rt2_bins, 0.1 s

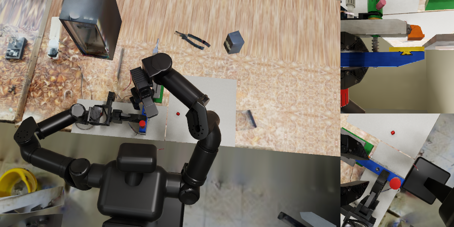R 337 21 284, -6 4 -100, -50 86 7, 43. L 307 26 143, 4 -100 -2, 0 -2 100, 26. Camera -20 -146 1445, 28 3 -96, 13 -99 0

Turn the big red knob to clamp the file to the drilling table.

0 128 128 127 127 127 129 147 128 128 128 128 128 128 255
